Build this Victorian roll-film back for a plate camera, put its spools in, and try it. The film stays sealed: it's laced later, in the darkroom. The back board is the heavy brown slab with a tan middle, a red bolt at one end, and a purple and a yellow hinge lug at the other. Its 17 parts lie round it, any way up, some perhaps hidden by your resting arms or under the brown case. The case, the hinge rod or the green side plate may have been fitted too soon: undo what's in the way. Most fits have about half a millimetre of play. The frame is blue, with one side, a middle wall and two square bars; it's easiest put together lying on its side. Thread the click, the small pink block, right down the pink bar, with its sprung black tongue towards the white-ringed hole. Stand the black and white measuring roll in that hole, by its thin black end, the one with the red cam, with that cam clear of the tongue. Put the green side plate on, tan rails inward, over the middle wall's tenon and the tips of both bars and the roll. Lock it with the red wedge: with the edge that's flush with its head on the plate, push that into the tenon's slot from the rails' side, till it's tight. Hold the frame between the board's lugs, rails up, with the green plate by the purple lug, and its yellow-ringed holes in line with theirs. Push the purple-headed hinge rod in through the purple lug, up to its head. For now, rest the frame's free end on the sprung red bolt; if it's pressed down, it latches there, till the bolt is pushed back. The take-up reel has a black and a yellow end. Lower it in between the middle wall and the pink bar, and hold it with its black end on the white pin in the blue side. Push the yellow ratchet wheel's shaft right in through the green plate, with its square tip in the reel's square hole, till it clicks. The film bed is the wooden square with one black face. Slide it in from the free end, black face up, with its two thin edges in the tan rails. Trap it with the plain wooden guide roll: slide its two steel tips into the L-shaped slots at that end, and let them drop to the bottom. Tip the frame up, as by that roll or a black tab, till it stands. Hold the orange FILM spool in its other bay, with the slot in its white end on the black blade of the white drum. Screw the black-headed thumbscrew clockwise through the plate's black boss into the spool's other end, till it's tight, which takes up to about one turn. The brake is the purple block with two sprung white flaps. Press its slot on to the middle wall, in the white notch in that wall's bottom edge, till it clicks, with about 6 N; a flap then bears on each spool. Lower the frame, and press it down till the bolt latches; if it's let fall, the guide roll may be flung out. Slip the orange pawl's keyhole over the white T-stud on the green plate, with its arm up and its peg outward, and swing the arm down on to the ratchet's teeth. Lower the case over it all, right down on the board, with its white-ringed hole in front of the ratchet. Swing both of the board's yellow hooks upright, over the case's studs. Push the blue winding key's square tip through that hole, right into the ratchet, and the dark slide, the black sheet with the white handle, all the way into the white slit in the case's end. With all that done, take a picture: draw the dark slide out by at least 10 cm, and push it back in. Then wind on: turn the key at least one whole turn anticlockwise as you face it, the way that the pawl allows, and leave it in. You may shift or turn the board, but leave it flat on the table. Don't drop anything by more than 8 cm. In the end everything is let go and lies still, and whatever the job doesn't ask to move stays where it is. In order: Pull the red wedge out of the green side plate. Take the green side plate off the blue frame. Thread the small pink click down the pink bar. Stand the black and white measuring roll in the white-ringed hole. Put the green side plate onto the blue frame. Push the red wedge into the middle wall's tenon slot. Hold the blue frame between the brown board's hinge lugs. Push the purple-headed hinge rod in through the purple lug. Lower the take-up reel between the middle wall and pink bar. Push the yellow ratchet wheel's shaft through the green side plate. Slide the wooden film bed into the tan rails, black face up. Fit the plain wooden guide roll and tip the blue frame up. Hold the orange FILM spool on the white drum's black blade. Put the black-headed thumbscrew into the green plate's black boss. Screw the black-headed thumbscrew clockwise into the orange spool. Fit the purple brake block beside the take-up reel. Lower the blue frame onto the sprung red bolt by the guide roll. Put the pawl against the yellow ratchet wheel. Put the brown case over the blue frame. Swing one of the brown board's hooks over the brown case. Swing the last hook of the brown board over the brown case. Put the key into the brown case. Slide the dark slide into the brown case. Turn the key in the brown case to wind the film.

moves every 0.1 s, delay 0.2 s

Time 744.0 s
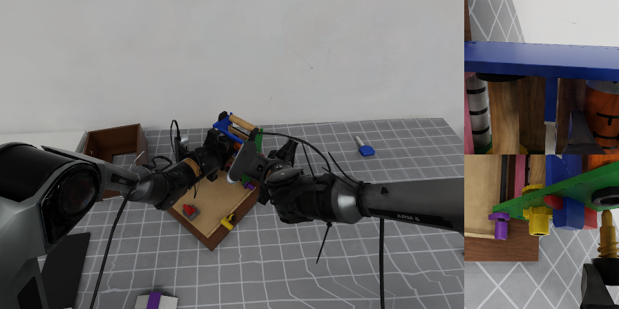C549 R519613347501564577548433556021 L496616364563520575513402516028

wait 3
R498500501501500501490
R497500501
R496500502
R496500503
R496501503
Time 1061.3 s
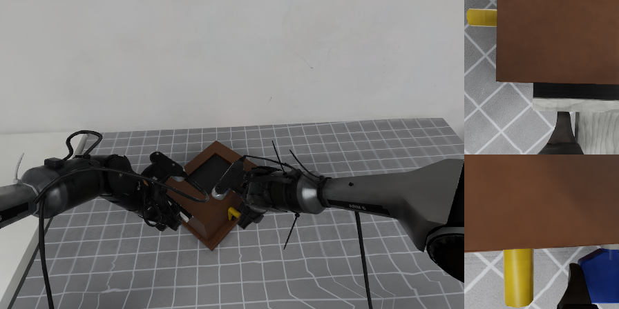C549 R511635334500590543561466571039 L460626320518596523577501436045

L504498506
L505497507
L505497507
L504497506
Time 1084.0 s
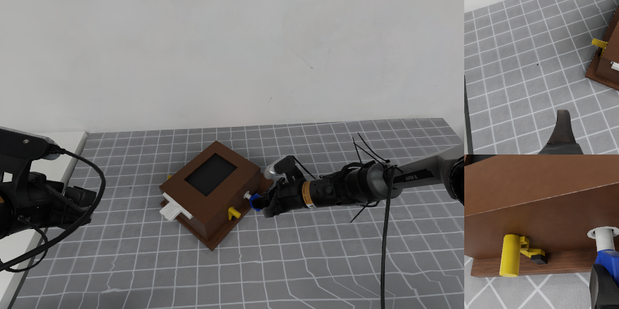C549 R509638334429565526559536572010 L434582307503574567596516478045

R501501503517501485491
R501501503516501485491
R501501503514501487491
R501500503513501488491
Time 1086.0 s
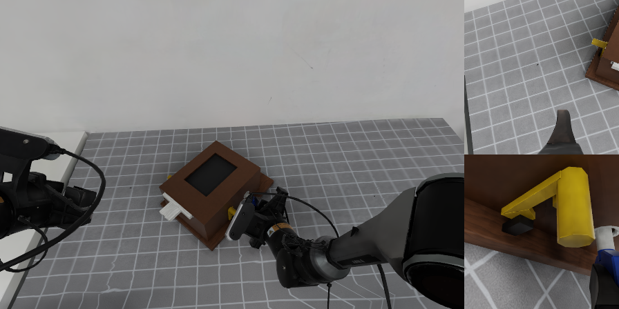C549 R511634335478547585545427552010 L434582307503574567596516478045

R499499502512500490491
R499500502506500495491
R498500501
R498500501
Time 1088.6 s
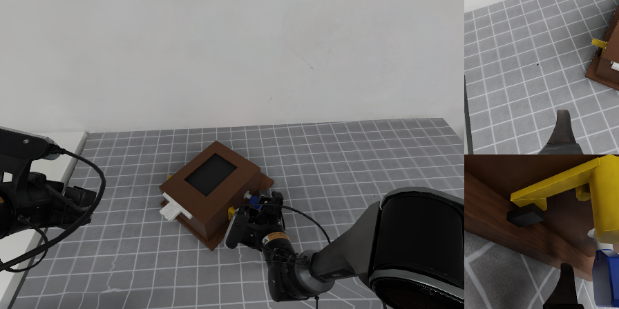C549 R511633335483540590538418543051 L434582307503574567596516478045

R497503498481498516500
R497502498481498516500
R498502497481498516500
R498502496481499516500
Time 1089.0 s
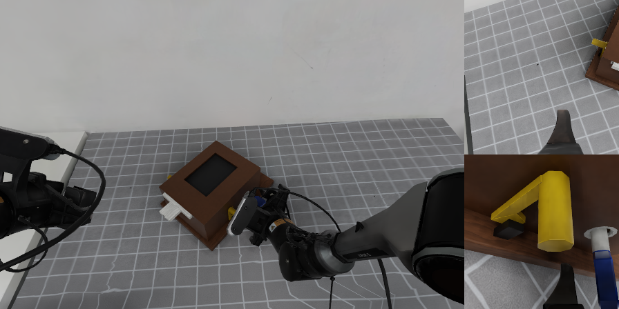C549 R511634336474553581551436558051 L434582307503574567596516478045

R498502496481499516500
R497502497481499516500
R497502497481498515500
R497501497483498514500
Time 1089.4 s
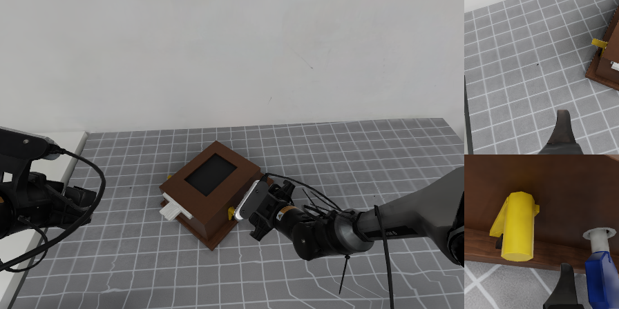C549 R511636336464563568560460569051 L434582307503574567596516478045

R496499498484498514500
R495497499486499513500
R496496500486499512500
R496496500487499512500
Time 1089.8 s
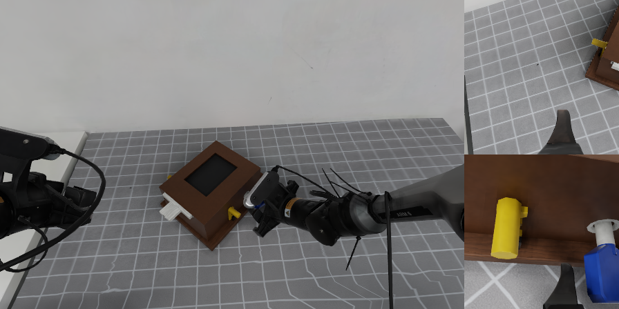C549 R511638335453569555564485575051 L434582307503574567596516478045

R497496500486499512500
R497497500485499513500
R495497500484499515500
R495498499483499516500
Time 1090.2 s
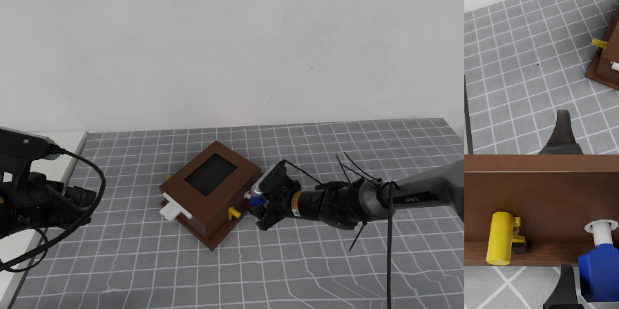C549 R511638335444570544565505576051 L434582307503574567596516478045

R495499498482498516500
R496498498481498517500
R496498498481498517500
R496499498487498511500
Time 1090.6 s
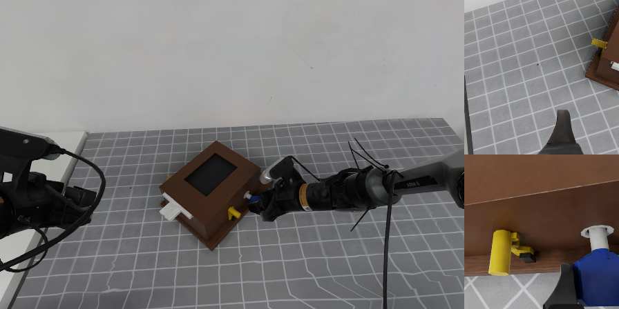C549 R510638335432567531562530572051 L434582307503574567596516478045

R496499498494499506500
R497499499498499502500
R498499500
hold
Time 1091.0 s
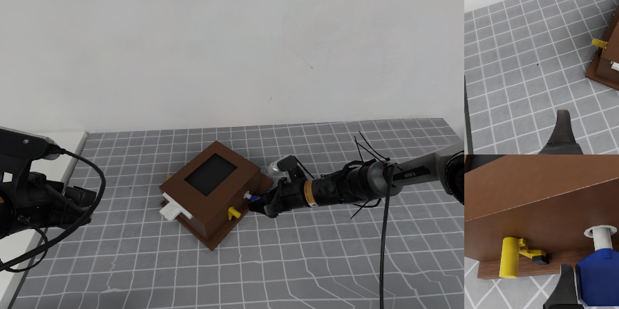C549 R509639334425562522558546567051 L434582307503574567596516478045

R498499501
hold
hold
hold
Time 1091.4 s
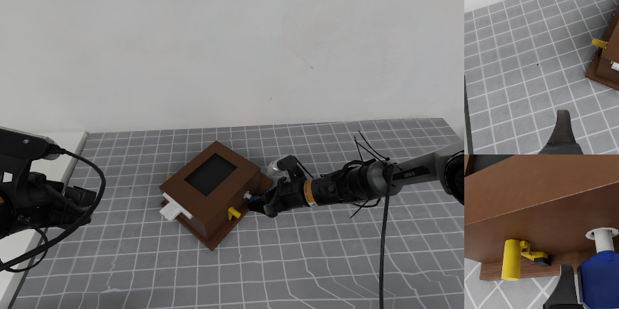C549 R509638334424562521557547567051 L434582307503574567596516478045

hold
hold
R500500500500500500460
R500500500500500500460
R500500500500500500461
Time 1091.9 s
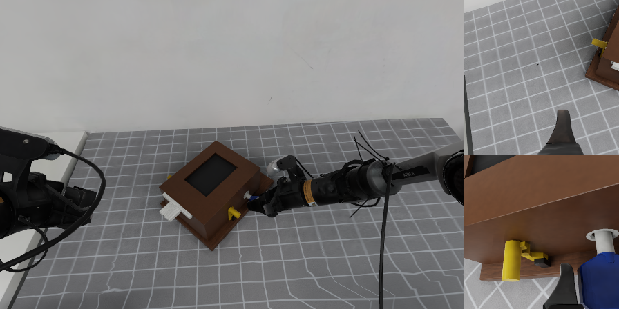C549 R509638334424562521557547567045 L434582307503574567596516478045

R500500500500500500461
R500500500500500500461
hold
hold
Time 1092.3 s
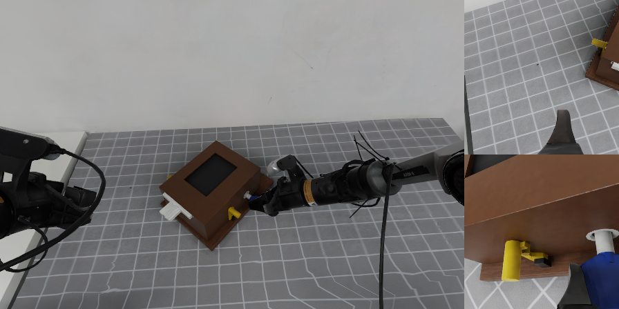C549 R509638334424562521557547567039 L434582307503574567596516478045

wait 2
R499501500506500495490
R499501500512500491490
R500501501516501486490
R500501502518501484490
R501501502519501484490
R500501502519501484490
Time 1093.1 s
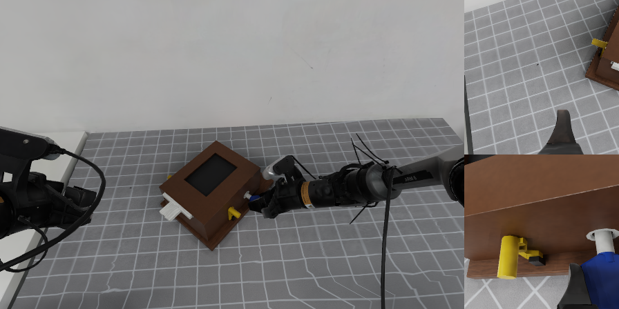C549 R509638334430565528560534572039 L434582307503574567596516478045

R500501502518502485490
R501500502516502485490
R501500502514501487490
R501500502513501488490
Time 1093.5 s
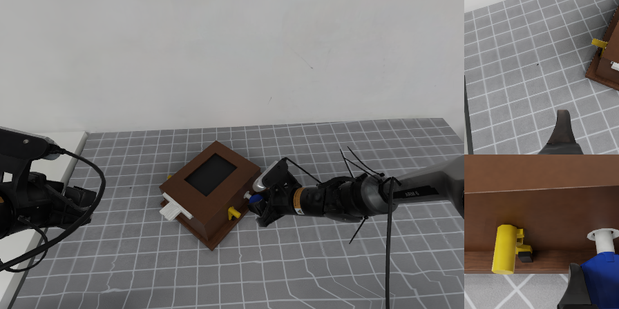C549 R510638335441569542564509576039 L434582307503574567596516478045

R500500502513501488490
R501500502514501488490
R501500502515501487490
R501500502516501486490
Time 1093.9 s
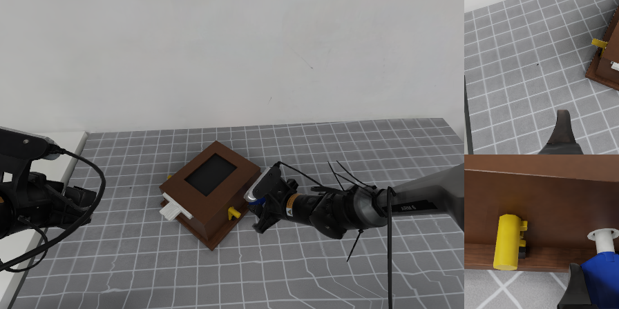C549 R510637335450569553565488576039 L434582307503574567596516478045

R501500502518501485490
R501499502519501484490
R501499502519501484490
R501499502519501484490
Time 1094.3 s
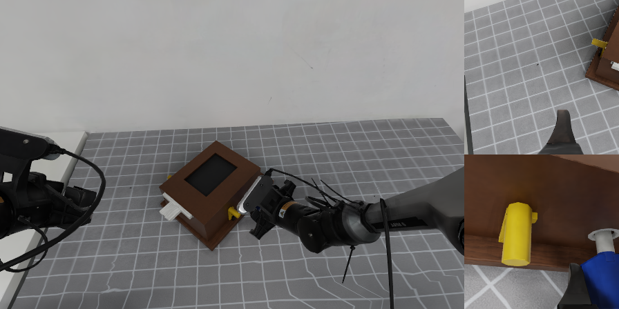C549 R510636335459566563563470572039 L434582307503574567596516478045

R501499502519501484490
R501499502519501484490
R501498501518501484490
R500498501518501484490
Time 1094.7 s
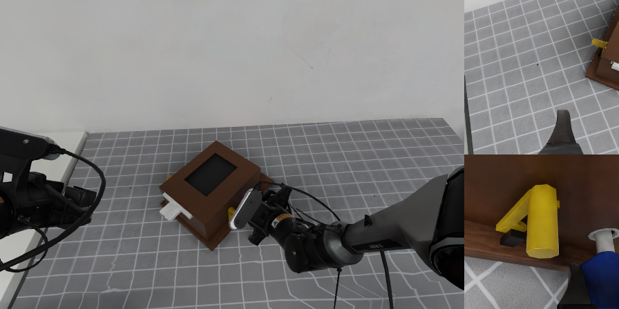C549 R510635335470557576556446563039 L434582307503574567596516478045

R500498501518501484490
R500498501518501484490
R499499500512500489490
R499499500506500494490
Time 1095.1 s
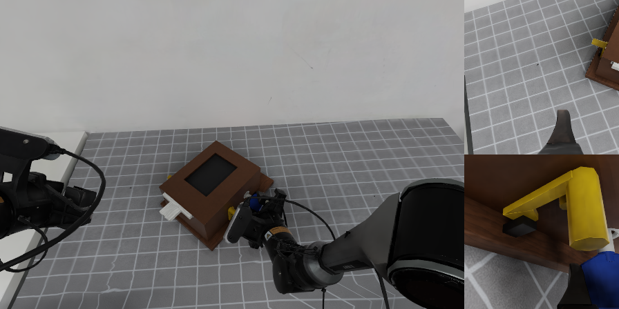C549 R510634335480543588543423547039 L434582307503574567596516478045

hold
hold
hold
R499500500500500500514
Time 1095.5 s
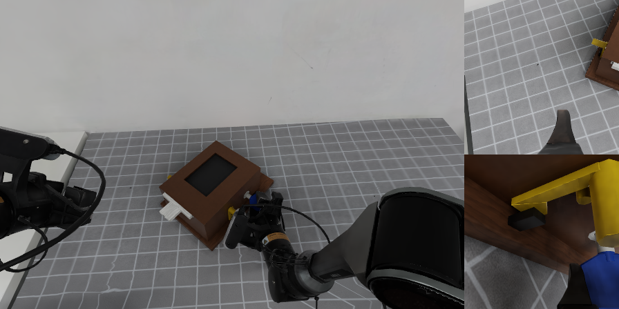C549 R510634335483537591537416541039 L434582307503574567596516478045

R499500500500500500512
R499500500500500500510
hold
hold
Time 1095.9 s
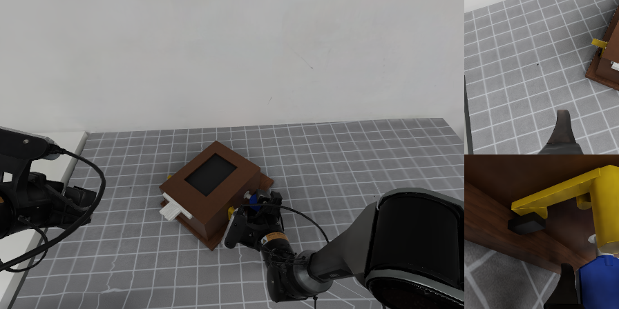C549 R510633336483537591537416540050 L434582307503574567596516478045

hold
R502501499494500505500
R502502499487500510500
R501502499482499515500
R500502498480499516500
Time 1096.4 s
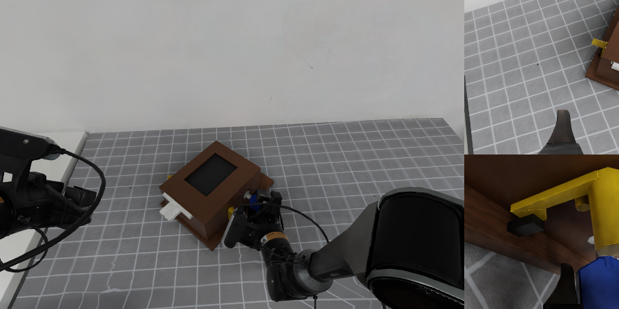C549 R510634336483539591539418542051 L434582307503574567596516478045

R499502497480498516500
R499502496480498516500
R499502496480498516500
R499502496480498516500
